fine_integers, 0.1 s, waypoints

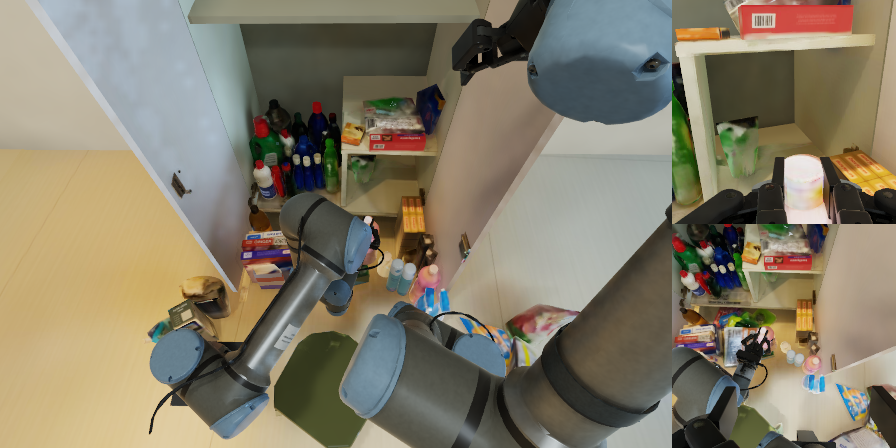R 251 -237 1168, 47 2 -88, 3 -100 -1, 88. L 505 -111 420, 93 -32 -15, -33 -94 0, 25. Camera -169 -44 1474, 53 3 -85, 3 -100 -2
25083,-23710,116813,-30312,-409,-7600,8759,50526,-11102,41998,21972,-3752,18961,2533

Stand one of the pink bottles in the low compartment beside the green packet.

25083,-23709,116814,-30312,-409,-7599,8760,59851,-11908,41953,23494,-378,20424,4
